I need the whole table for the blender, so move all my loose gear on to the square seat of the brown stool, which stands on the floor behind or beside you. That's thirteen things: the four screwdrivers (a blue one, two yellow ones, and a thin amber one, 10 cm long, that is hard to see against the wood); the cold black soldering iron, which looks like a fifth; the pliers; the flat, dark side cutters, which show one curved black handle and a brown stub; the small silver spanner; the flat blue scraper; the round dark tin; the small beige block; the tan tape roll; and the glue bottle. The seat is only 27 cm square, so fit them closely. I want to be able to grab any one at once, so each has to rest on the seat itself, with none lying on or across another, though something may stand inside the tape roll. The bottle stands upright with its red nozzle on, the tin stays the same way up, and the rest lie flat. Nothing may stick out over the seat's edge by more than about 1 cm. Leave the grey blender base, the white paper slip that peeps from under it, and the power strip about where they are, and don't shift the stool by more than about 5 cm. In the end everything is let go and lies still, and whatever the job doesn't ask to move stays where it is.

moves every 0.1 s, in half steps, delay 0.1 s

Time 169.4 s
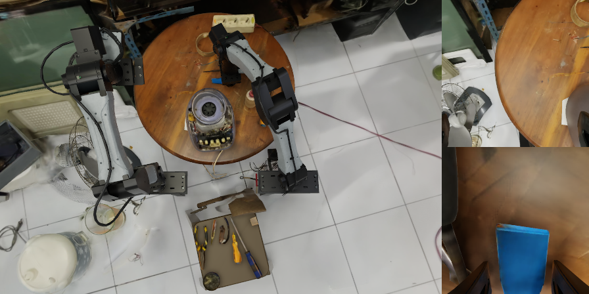C580 R507775366500600500512500401047 L433701343500588548600500500098

R500502498498502500472
R500502498498502500485
R501502496498502500487
R501502496498502500487
R501502496498502500487
R501496496
R500490498
R500482498
R500472498
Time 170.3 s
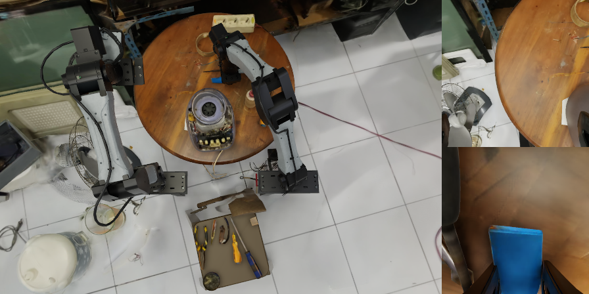C580 R507775366500600500512500401033 L433701343500588548600500500098

R495452503502500502490
R490434512506500503490
R479398529511500506490
R469366539517498509490
R465330527522494512490
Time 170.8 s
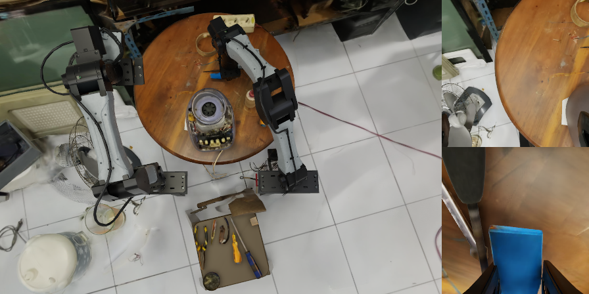C580 R506766369499600503512503401033 L433701343500588548600500500098

R469314503522492512490
R481316456518486511490
R485308420520482512490
R496314380521474510490
R503312361524470512490
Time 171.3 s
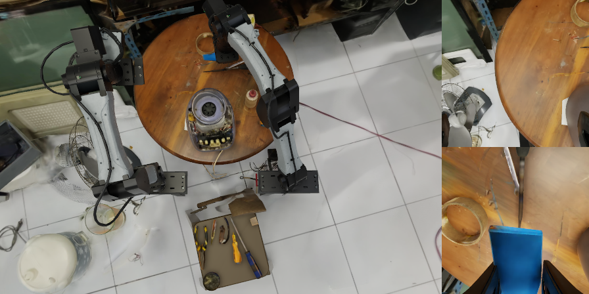C580 R501737369492598515516516403033 L433701343500588548600500500098

R512340342523464510490
R516372334519460507490
R508412329513450504490
R502436328514440502490
R496468327514428500490
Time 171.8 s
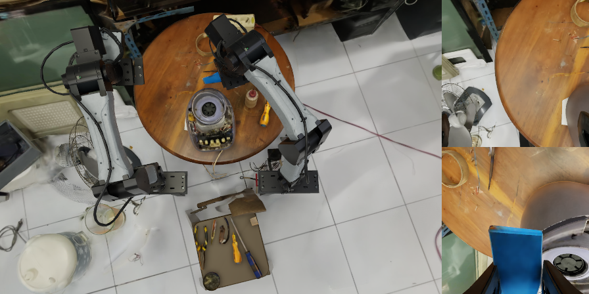C580 R502711339483596522537527411033 L433701343500588548600500500098

R493488326514418500490
R485516333512408498490
R477538344512402498490
R471564357512398498490
R463576368514396502490
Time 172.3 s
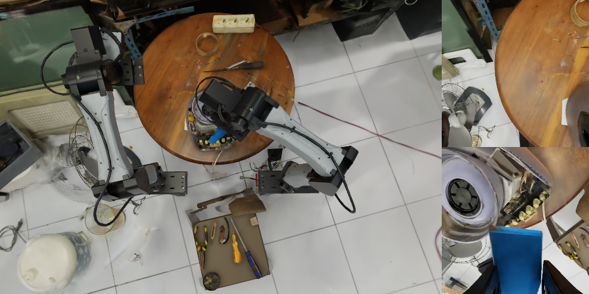C580 R502717302482598511581521446033 L433701343500588548600500500098

R460584378513394504490
R457590381511394508490
R459594384511396510490
R461596382508396512490
R466594379506398515490
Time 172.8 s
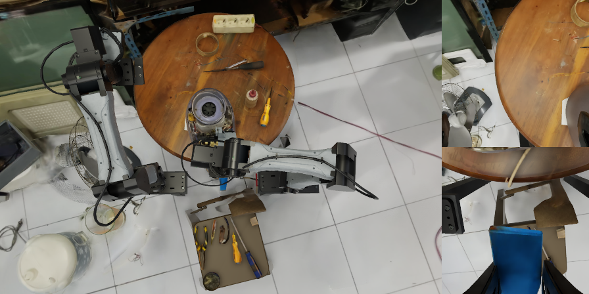C580 R501741275490599501599510511033 L433701343500588548600500500098

R466596379504400515490
R470602377502402512490
R472604374500402512490
R477604370498404514490
R480602365495406515490
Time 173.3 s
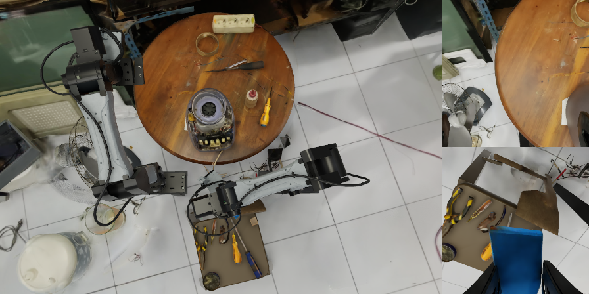C580 R503765252497600499572503569033 L433701343500588548600500500098

R485602362493408515490
R489602358492410513490
R494600353490414512490
R499598350490416511490
R495590337488420510490
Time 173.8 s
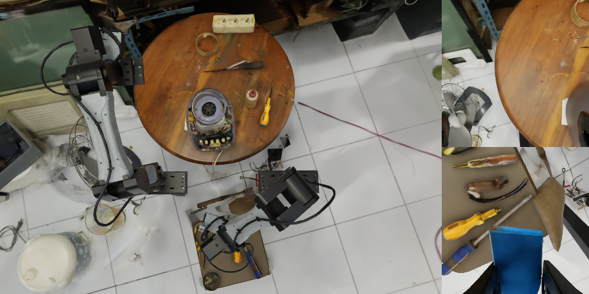C580 R509791230504600503521496598033 L433701343500588548600500500098

R489584326484424512490
R485574323484432510490
R488568328485440508490
R483554347487454506490
R482542367489466504490
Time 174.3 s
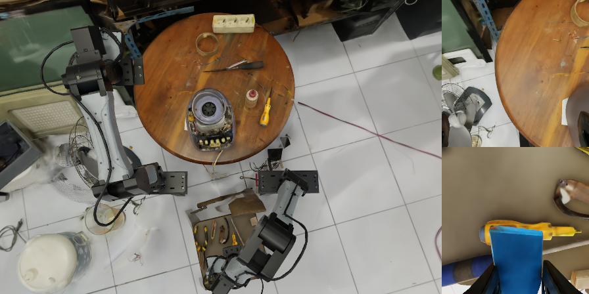C580 R510812201503600504476497597033 L433701343500588548600500500098

R483526408491480503490
R490518439494486501490
R499504469496492499490
R504498478496492499490
R503490480496494499490
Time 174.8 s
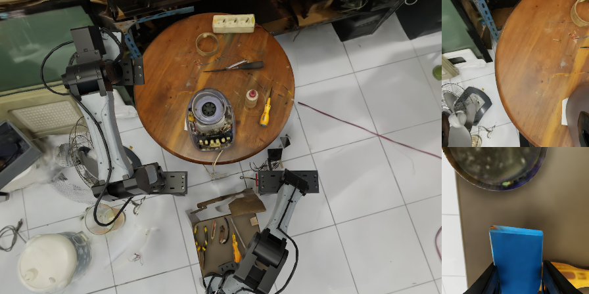C580 R507819188502600502467499594033 L433701343500588548600500500098

R502488476494494501490
R502488476494494501490
R502488476494494501490
R502490478494496501490
R501490484
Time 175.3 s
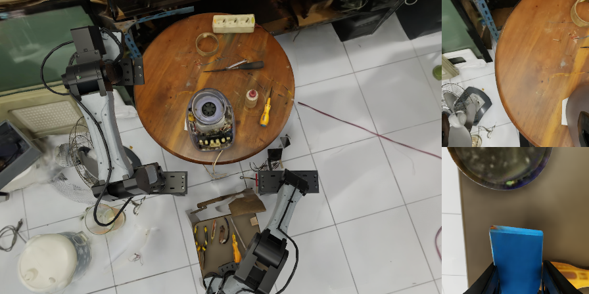C580 R507819187502600501465499594033 L433701343500588548600500500098

R501494492
R499494494
R497494493
R497494495
R497494495
R497494495
R497494495
R497494495
R497494495
R497494495
R498496498
R498496498
R498496498
hold
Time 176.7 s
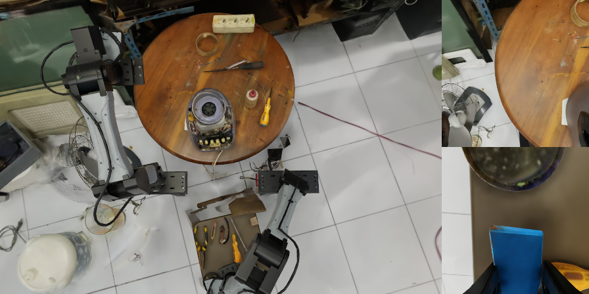C580 R507819186502600500465501594033 L433701343500588548600500500098

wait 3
R502518502
R502532500
R502538500
R503548505
R507554507
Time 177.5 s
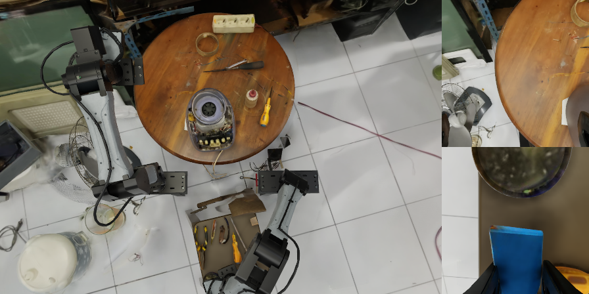C580 R506818184500600497465503594033 L433701343500588548600500500098

R508554512507500497490
R507550509505500497490
R505546505
R505542505
R505542507
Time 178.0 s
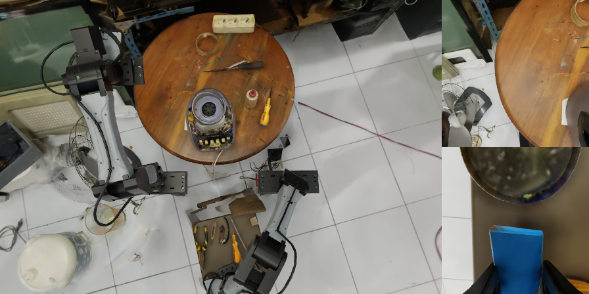C580 R507823185500600498465502594033 L433701343500588548600500500098

R507542509505500497490
R507542509507500497490
R507542509507500497490
R507538509507500497490
R508534512505500497490
